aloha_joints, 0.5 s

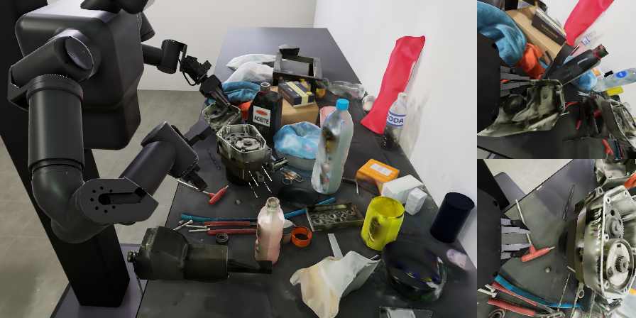R joints 151 -125 -111 -140 -95 50 -61, 232 -67 46, 34 31 -89, 68 -73 1, 25. L joints 64 36 38 -126 3 2 -34, 272 407 84, 71 -31 -64, -66 -62 -43, 5. Camera 397 -849 692, -5 82 -57, 100 6 0
[1.110, 0.622, 0.660, -2.199, 0.053, 0.030, -0.589, 0.05, 2.627, -2.190, -1.932, -2.445, -1.651, 0.866, -1.057, 0.23]

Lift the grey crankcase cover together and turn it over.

[1.110, 0.622, 0.660, -2.199, 0.053, 0.030, -0.589, 0.00, 2.422, -2.131, -1.945, -2.363, -1.436, 1.125, -0.490, 0.30]
